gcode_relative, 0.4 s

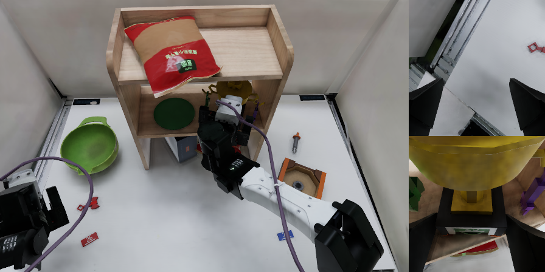R 461 -70 241, 96 -26 -12, -26 -96 0, 88. L 187 437 154, 46 58 -67, 55 -78 -30, 89. Camera 0 11 831, 56 -2 -83, -1 -100 2

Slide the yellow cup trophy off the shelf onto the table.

T1 G91 G1 X-0.7 Y-0.3 Z-0.2 A0.0 B0.0 C0.0 S47.8
